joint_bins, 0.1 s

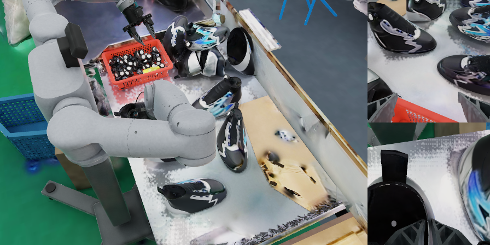R joints 10 -59 -34 -123 6 6 47, 224 -2 130, -12 24 -96, 23 95 21, 5. L joints 5 5 10 -88 -51 -2 -70, 349 368 233, 28 -69 -67, -93 -38 0, 57. Camera 67 -703 1146, 23 54 -81, 92 -38 0

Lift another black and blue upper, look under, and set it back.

125 127 126 130 125 128 126 0 128 128 128 128 128 128 128 179
